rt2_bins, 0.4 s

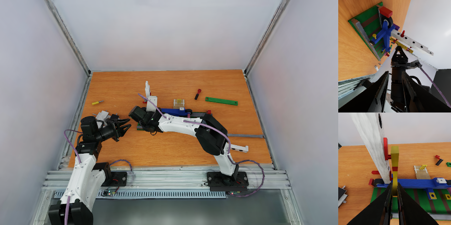R 343 77 146, 86 -3 -51, -3 -100 0, 7. L 229 193 183, 61 -73 -30, 53 10 84, 27. Camera -173 -9 944, 52 0 -85, 0 -100 0

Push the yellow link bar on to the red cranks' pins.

0 127 122 129 127 123 125 255 128 128 128 128 128 128 180
